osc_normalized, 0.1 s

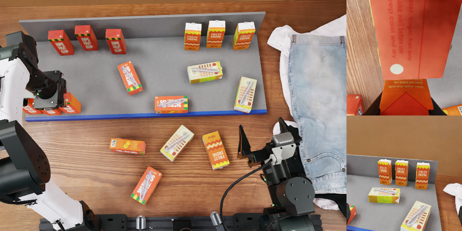R 237 -203 200, 98 19 -2, 19 -98 0, 93. L 347 328 111, 2 -13 -99, 100 1 2, 29. Camera 38 2 901, 31 1 -95, -1 -100 -2

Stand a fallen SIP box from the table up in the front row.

[0.000, 0.000, 0.000, 0.000, 0.000, 0.000, -0.99, 0.001, 0.000, -0.005, 0.000, 0.000, 0.000, 0.54]
